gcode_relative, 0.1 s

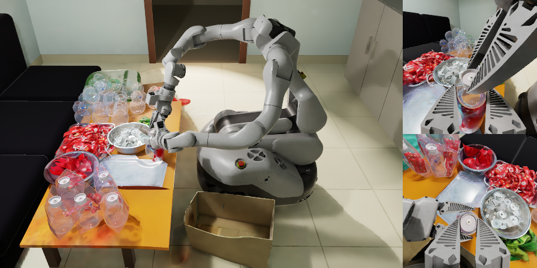R 572 58 467, 37 14 -92, 44 -90 4, 47. L 577 54 412, 30 -81 -51, -94 -35 0, 85. Camera 482 1571 1470, -8 -82 -56, -99 10 0

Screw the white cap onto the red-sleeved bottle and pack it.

T1 G91 G1 X-0.5 Y-0.3 Z-1.2 A-0.2 B0.2 C-2.2 S40.7
T2 G91 G1 X-0.6 Y-0.2 Z-1.2 A0.0 B0.0 C0.0 S45.1
